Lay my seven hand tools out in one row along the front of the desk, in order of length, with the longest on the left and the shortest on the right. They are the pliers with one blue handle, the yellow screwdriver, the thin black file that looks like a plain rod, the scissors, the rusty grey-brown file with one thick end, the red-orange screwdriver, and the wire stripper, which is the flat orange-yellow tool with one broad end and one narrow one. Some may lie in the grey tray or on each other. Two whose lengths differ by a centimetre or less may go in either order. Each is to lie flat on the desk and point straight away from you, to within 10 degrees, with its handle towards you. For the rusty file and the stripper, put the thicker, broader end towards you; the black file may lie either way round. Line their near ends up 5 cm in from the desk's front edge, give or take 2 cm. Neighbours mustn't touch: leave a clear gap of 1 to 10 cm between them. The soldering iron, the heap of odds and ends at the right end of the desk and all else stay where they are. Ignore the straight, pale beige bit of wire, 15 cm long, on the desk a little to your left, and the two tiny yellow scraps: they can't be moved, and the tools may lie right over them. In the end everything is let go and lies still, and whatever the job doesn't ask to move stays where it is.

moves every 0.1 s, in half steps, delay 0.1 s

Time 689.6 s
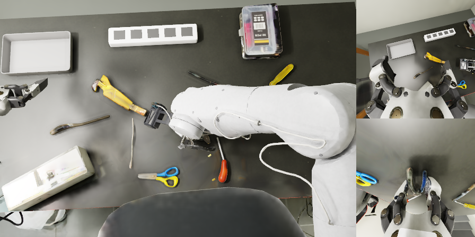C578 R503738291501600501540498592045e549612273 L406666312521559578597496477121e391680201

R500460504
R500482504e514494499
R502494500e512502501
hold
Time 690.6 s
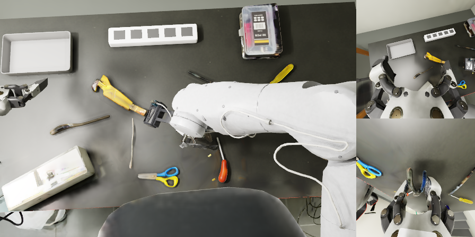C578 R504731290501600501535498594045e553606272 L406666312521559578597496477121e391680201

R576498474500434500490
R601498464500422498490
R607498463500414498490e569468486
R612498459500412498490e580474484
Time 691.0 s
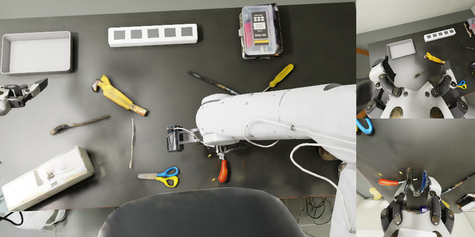C578 R521731284500600503475497597045e561600269 L406666312521559578597496477121e391680201

R608498457498416502490
R610496455496414500490
R612496457498414498490
R612498457500414498490e563478469
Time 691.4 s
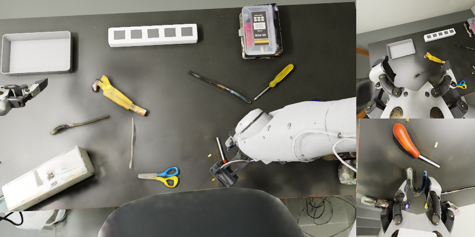C578 R542731275498600502420497559045e573595265 L406666312521559578597496477121e391680201

R612498455498414498490e557478468
R604500456498420500490
R598502460498424498490
R566522473498456496490
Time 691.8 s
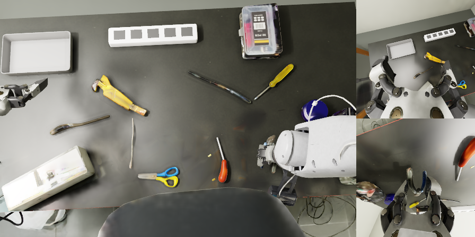C578 R561732267497600501400497502045e580592262 L406666312521559578597496477121e391680201

R535540489498484498490
R512540495498494500490
R506530496
R502518498
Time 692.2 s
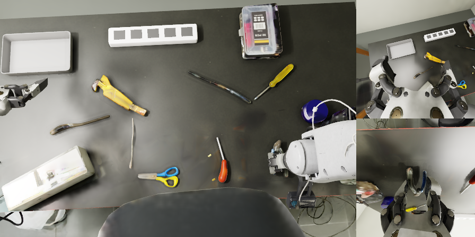C578 R565739265498600500400498494045e580596264 L406666312521559578597496477121e391680201

R502510500
R502506500502500500514
R500502502502500500513
R500500498500500500510
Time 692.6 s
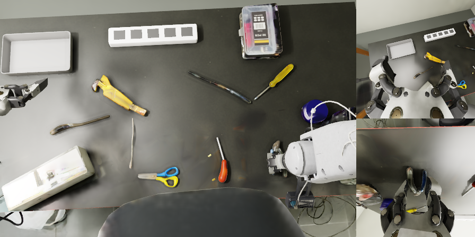C578 R565740265498600501400498494055e580598265 L406666312521559578597496477121e391680201

hold
hold
hold
R502490500
R502478500
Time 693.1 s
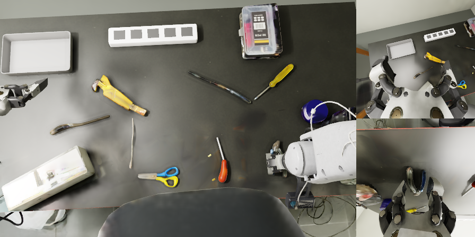C578 R566740265498600500400498494056e580597264 L406666312521559578597496477121e391680201

R501454512502504496500
R502434522507508493500
R505450567517522485481
R508472603524534480481
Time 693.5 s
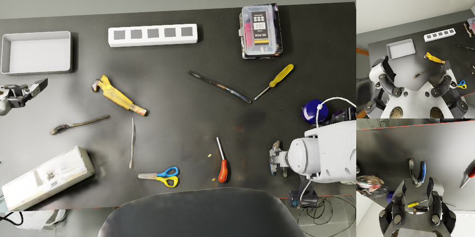C578 R567730270504600505400504505049e579590261 L406666312521559578597496477121e391680201

R506488627523540488489
R507498635518544495500
R511500639512546501500
R509500637510544505500
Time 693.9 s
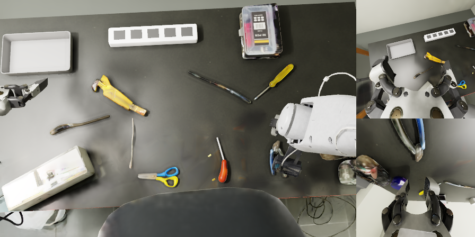C578 R569728297513598513407508537038e578593263 L406666312521559578597496477121e391680201

R511500639510546505500
R511502637509546507500e510562527
R510508627509542507500e506570529
R509516615507540507500
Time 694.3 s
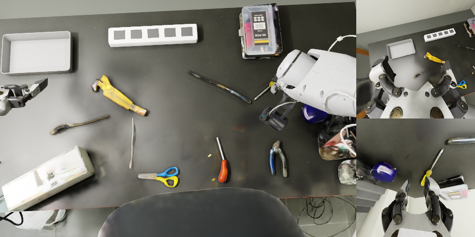C578 R571728322514598515422502562038e578602267 L406666312521559578597496477121e391680201

R506518575504524502500
R501518542504510500500
R499512514
R500504504
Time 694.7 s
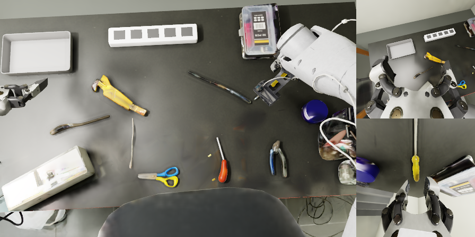C578 R573731336514598516433498574038e576612271 L406666312521559578597496477121e391680201

hold
hold
R498524496
R497548490500498500500
R497546490
